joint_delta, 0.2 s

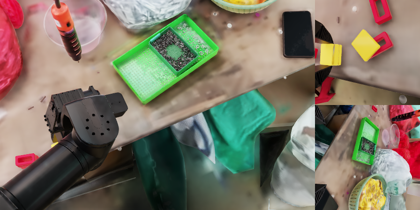R joints 36 -25 -77 -152 -27 71 71, 263 -438 234, 75 32 -58, 38 -93 -1, 94. L joints -87 16 -110 -88 -12 68 -86, 495 124 32, 6 36 -93, -99 15 0, 39. Camera 172 54 986, 28 -19 -94, -55 -84 0

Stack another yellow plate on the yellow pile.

L500494496504500503499513
